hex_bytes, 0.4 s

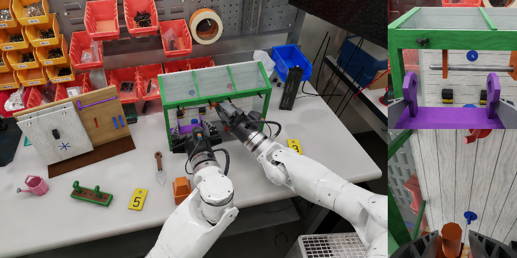R 52 600 671, -66 -28 70, -7 95 31, 28. L -32 609 587, -21 14 97, 98 -1 22, 77. Camera 774, -3 73 69, 100 3 0

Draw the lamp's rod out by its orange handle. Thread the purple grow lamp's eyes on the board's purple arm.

7FF80A6587FB8017F5A978A25A57AB83B82B7DC8FD
